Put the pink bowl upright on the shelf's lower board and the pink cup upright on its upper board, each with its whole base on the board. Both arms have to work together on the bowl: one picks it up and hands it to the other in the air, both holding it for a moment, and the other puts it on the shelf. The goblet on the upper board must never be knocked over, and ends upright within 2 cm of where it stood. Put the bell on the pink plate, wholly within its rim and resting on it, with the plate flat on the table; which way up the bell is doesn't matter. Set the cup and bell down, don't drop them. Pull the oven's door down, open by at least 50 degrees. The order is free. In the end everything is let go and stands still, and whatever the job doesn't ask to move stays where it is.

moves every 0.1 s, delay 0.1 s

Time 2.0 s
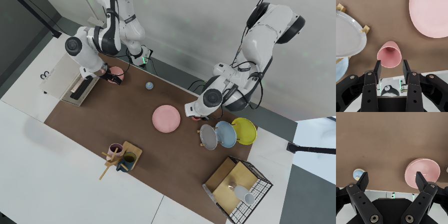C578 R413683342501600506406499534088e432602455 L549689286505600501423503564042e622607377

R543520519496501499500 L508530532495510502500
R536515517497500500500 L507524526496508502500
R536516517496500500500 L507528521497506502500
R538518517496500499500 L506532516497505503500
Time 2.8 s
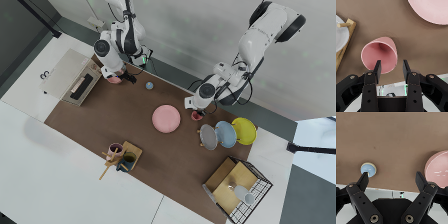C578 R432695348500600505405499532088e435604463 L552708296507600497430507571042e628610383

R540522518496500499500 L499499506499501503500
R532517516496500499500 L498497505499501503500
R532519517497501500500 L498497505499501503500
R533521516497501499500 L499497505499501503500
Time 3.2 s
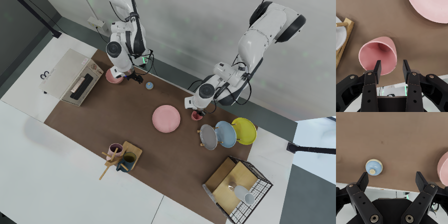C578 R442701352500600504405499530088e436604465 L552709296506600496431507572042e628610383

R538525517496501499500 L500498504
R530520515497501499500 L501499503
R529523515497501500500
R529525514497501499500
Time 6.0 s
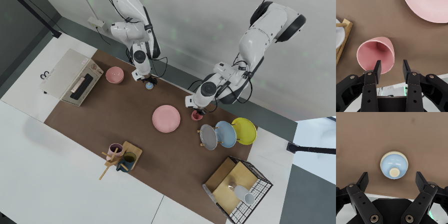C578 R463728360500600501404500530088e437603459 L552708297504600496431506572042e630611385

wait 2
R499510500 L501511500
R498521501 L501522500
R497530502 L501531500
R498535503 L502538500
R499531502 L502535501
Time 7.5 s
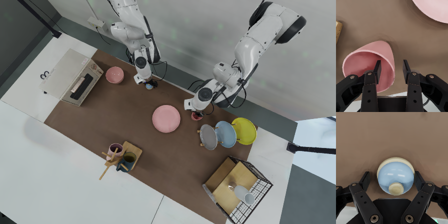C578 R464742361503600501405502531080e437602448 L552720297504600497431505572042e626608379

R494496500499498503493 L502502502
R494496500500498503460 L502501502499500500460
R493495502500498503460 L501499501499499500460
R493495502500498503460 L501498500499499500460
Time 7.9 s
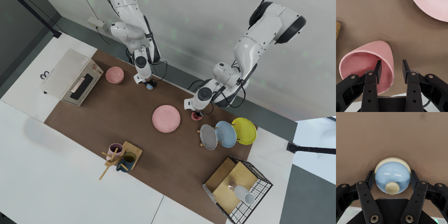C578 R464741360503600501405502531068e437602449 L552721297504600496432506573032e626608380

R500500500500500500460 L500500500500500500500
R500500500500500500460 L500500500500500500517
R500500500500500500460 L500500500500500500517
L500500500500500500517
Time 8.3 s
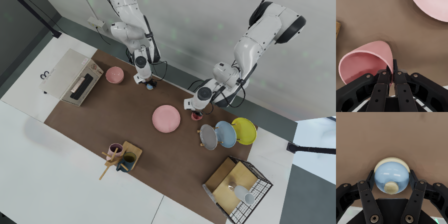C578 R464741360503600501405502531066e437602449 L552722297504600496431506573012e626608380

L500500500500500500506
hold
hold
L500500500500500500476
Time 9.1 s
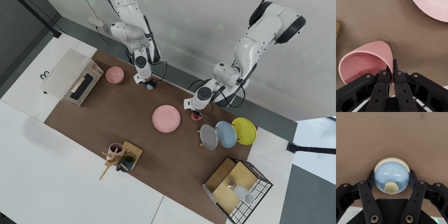C578 R464741360503600501405502531066e437602449 L552721297504600496431506573006e626609380

L501500500500500500494
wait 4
R501477498 L500476497
R502454496 L499453495
R509439481 L497433483
R515430468 L495420472
R519441460 L498427463
R518458458 L501440459
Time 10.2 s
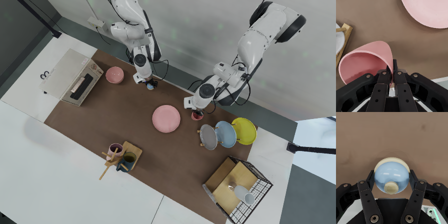C578 R468728354504600500405504531066e437603452 L549706295502600496431505572006e628610382

R515473457501499503490 L504452457501501497494
R508487466502499504490 L505468464501501496494
R509494463503499504490 L506474460502502495494
R510496459503499504490 L508476455502502495494
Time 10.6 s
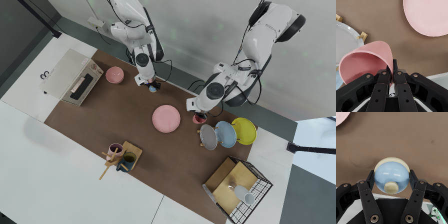C578 R474719344505600498405506531066e436602448 L549692287500600494430504571006e627609382

R512493454503500504490 L510474449502502495494
R509493461502500503490 L510479456502502495494
R510494459502500503490 L512480454502501494494
R510495458502499504490 L514481452502501494494
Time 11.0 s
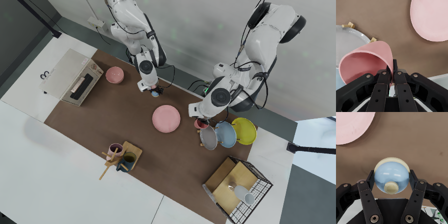C578 R479718334505600499405505531066e436603436 L550685277499600494430504571006e624607377

R513494454502499504490 L516478447502502494494
R510494461502499504490 L515482453502502495494
R511496458502500503490 L517483451502502495494
R511498456501500503490 L519485450502501495494
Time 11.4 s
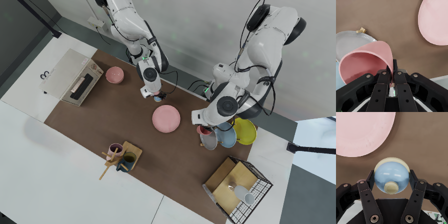C578 R484718324504600500405504530066e436605425 L553680267499600494430504571006e620605372

R513498452501500503490 L522484446502501494494
R510497460501499503490 L519487453502501494494
R511500459501499504490 L522487452502501494494
R512501456501499504490 L524488451502502494494
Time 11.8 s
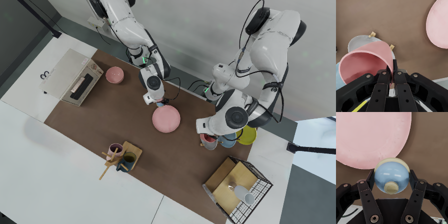C578 R489719314504600500405504530066e435610413 L556675257499600494430504571006e617604366

R513502452501500504490 L529487447502502495494
R509501458500500503490 L526490455502501495494
R508505456500500503490 L529492454502501495494
R507508455500500504490 L532493454502501494494
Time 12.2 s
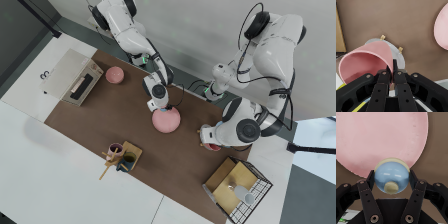C578 R495721305504600501404504529066e437616402 L562672247499600494430504571006e615603360

R508510452500500505490 L536492451502501494494
R506506459500501504490 L532494458502501494494
R503515464500501504490 L535496459502501494494
R499523469499501504490 L538498459502501494494
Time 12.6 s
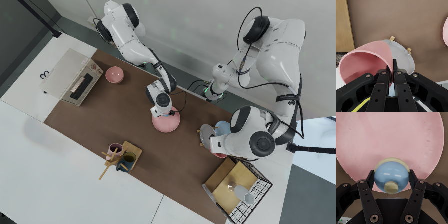C578 R500726296504600502404503529066e439624393 L569669238499600494430504571006e613603355

R496530471499501504490 L543498457502501494494
R495522475499501504490 L538499463502501494494
R494511478498500503490 L540500463502501494494
R492499481497500503490 L542501464502502494494
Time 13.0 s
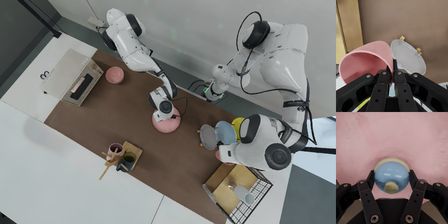C578 R502736292503600504404502529066e441630387 L577669230499600494430504571006e612603350

R491491483497500503490 L547501462502502495494
R489488484496501503490 L541502467502501495494
R489488485497501503490 L542503465503501495494
R489489487497501503490 L541505463503501495494
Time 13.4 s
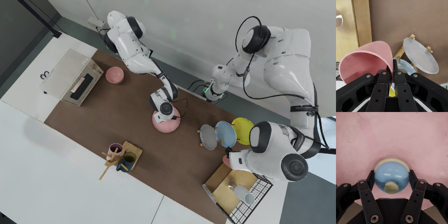C578 R502737290503600503404502529066e442632385 L587668223500600493430505571006e611603346

R490491490498500503490 L544506460503501495494
R492494494 L535506466503501496494
R495497498 L535508465503501496494
R497499500 L534510463503501497494
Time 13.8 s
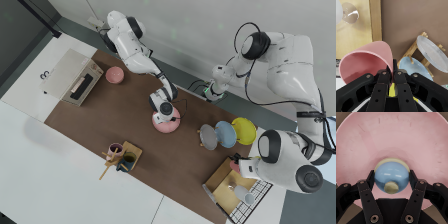C578 R500735287500600500404500529066e442632385 L597669216501600493430506571006e610604340

R499501501 L530510466503501497494
R500502501 L530512465503501498494
L527513466502501498494
L525513467
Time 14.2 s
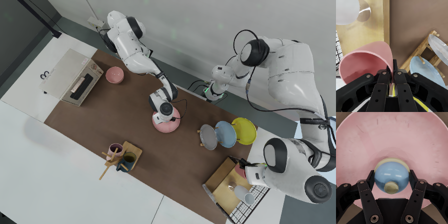C578 R499734287500600501404499529066e442632385 L605671209502600494430506571006e609605334

L523512469
L519510473
L516509475
L514509477
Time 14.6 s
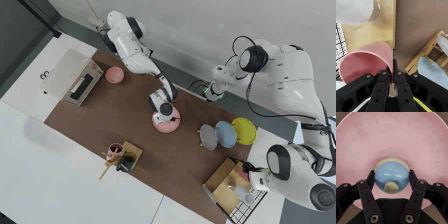C578 R499735287500600501404499529066e442632385 L609674205503600495430506571006e609606330

L514509479
L514510479
L514511480
L514511480
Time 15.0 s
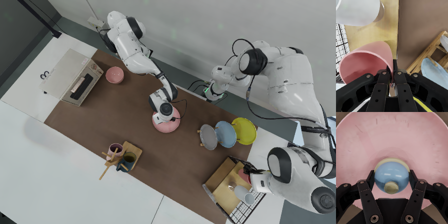C578 R499735287500600501404499529066e442632385 L611675202503600495430506571006e608607327

L513510481
L511508483
L510506484
L509505486
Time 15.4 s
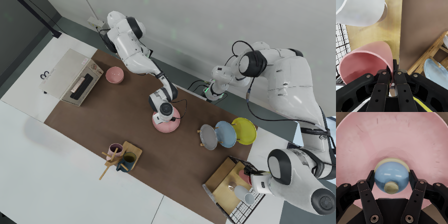C578 R499735287500600501404500529066e441632385 L612676201503600495430506571006e608608326

L509505486
L508505488
L505504491
L502502495
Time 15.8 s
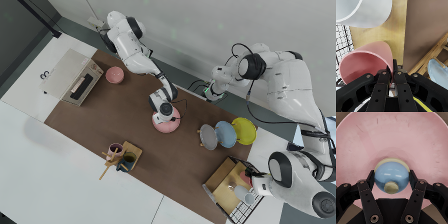C578 R499735287500600501404500529066e441632385 L614677198504600495431506572006e608609323

hold
L499497502
L499497505
L500497505
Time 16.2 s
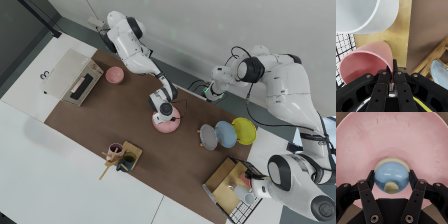C578 R499735287500600501404500529066e441632385 L614678196504600495431507572006e607610321

L500499505
L500499504
L500499504
L499499503
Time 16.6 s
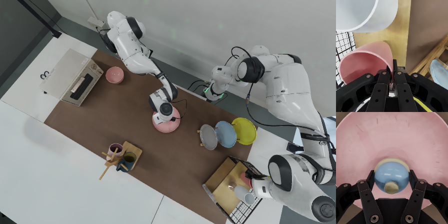C578 R499735287500600501404500529066e441632385 L614678197504600496431506572006e607610321

L499499503
L499499503
L499499503
L499499503
L499500503
L499501503
L499502502
L499502502
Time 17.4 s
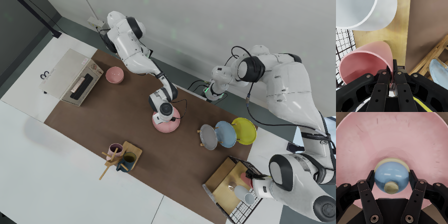C578 R499735287500600501404500529066e441632385 L614677197504600495431506572006e607609321

L499502501
hold
hold
hold
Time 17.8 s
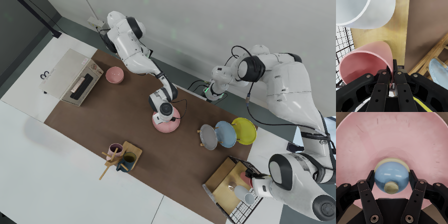C578 R499735287500600501404500529066e441632385 L615678198504600496431506572006e607609322

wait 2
R500507500 L499505498
R500514500 L498511498
R500515501 L499514498
R500515501 L499515498
R499511501 L500510498
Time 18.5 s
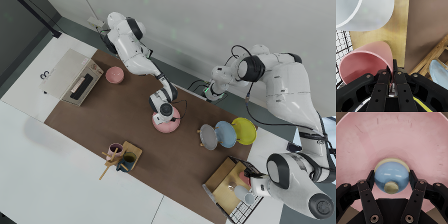C578 R500738287500600501404500529066e442633384 L614680198504600496431506572006e607609322

R498508502 L500506498
R498504502 L500504498
R498504502 L500504498
R498504502 L500504498
R498504502 L500504498
R498504502500501500522 L500504498500500500528
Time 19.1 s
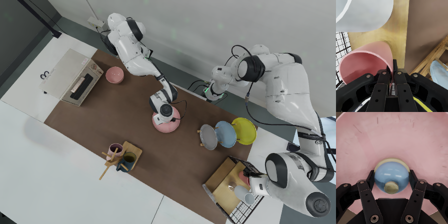C578 R500739287501600501404500529066e442634383 L614681198504600496431506572006e607609322

R498504502500501500522 L500504498500500500528
R498504502500501500522 L500504498500500500527
R498504502500501500516 L500502499500500500515
R498501502 L500499498
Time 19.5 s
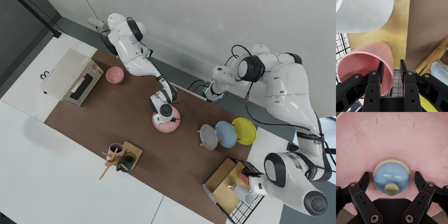C578 R500740287501600501404500529086e442635383 L614683198504600495431506572033e607609322

R499498501 L500497498
R500496501 L500497498
R500496501 L500497498
R500496501 L500497498
R500496501 L500497499
R500496501 L500498499
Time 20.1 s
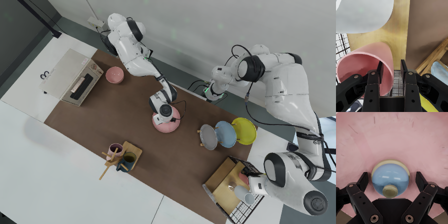C578 R500741287501600501404500530088e442635383 L614683198504600495431506572034e607609322

R500496501
R500477501 L500480500
R500459502 L500460500
R497444504 L493446508
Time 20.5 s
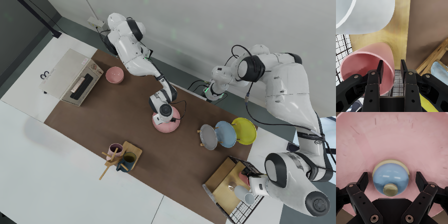C578 R499739287501600500404500530088e441633384 L614680197504600495431506572034e607609322

R497435508 L487440516
R491444516502501499500 L478454526
R485456522502502497500 L472469533
R478468527502502496500 L469481538
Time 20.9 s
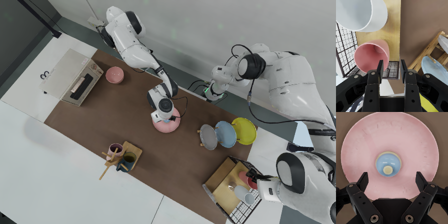C578 R498721287499600498405499531088e441627390 L609664200502600495432506573034e607608324

R479482526502501497500 L478491534501498498500
R474487531502501497500 L481498535501503497500
R473489535501501497500 L482501536500507496500
R470488539500502496500 L480501538499511496500
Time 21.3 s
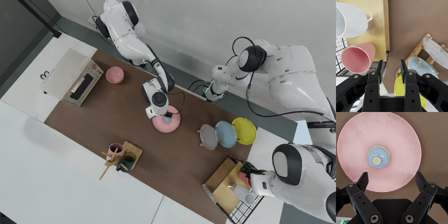C578 R491714292500600499406500535088e437620397 L599660207500600495433504574034e607606330

R476491532500501496500 L486501532498509496500
R473491534500500497500 L484501531497512497500
R472492536500500497500 L483502531496514497500
R470493539500500497500 L478504533496517497500
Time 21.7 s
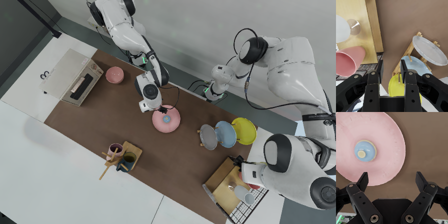C578 R482710300501600498408502539088e435613407 L591659214500600495441504580034e608604337

R476495532500500497500 L485504527496513496500
R474495533499500497500 L483504528496514496500
R473495534499501496500 L482504529495515496500
R469495537498502496500 L477504532495517497500
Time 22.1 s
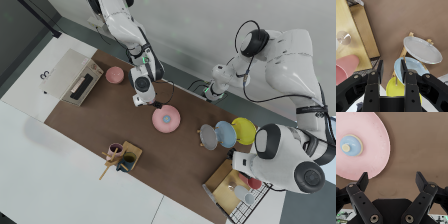C578 R474708308502600498409503541088e433608417 L582659221499600493453505588034e610603343

R475496530498501497500 L484504526495513497500
R473495532498502497492 L483504528495514497500
R473495533498503496492 L482505528495515497500
R469495536498504496492 L477506531495517496500
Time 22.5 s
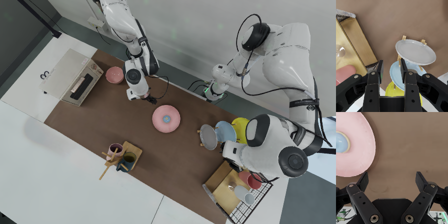C578 R466707316504600497411505545084e433604428 L573659228497600491465507594034e611603349

R475496529498503497500 L484505526495513497500
R474496530497503497495 L483505526495514497500
R474496532497503496495 L483506526495515497500
R470496535497503496495 L479506528494517497500
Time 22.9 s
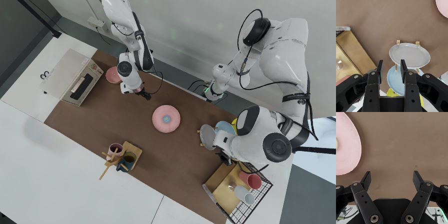C578 R457705324506600496414507550078e434603439 L565660235496599490479509597034e613603353

R475496528497502497500 L485506523495513497500
R475495529497502497500 L483506524495514498507
R475496531497502497500 L482507525495515498507
R471496534497502496500 L477507527494517498507
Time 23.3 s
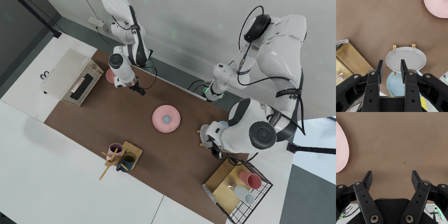C578 R448704332507600494416509554075e434602449 L557660241494599489493511599038e614603357

R477497528497501497500 L483507523495513498500
R476496530497501497492 L481507525495513499500
R475496532497502497492 L479507526495515499500
R471496535497502497492 L474508529495517499500
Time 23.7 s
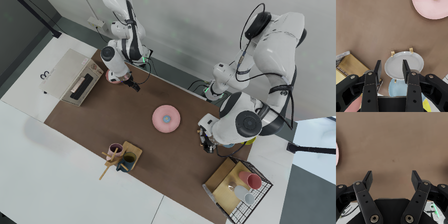C578 R439703339509599492419512557071e435603459 L548662247493599487507513599041e615603359

R478496529498501497500 L481507524495513499500
R478495531498502497496 L478507526495513500508
R477495533498502496500 L477507527495515500507
R473495536498502496500 L472508531495517500507
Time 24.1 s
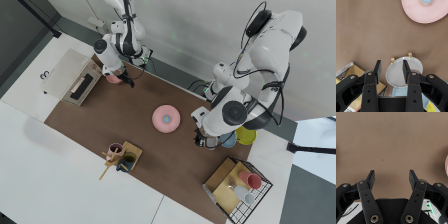C578 R431703346510599490422514561065e436605468 L540663253492599485521516597045e616603361

R479496530498501496500 L478507526496513500500
R478496531498502497495 L477507526497514501500
R477496532497503497495 L477507526497515501500
R473496535497503497495 L474507528496517501500
